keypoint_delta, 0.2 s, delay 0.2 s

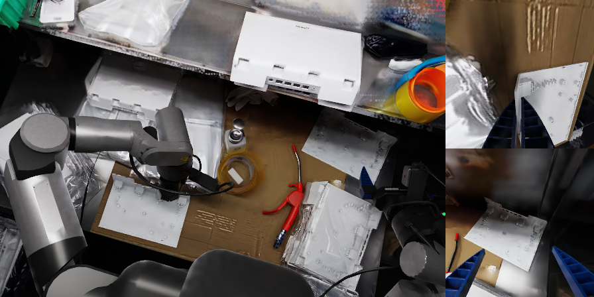R 409 913 194, 1 61 79, 100 0 -1, 102. L -133 1038 158, -9 94 -32, -24 -33 -91, 5. Camera 1062, 0 96 27, 100 0 0

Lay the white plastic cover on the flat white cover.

L528500473485503513489500501
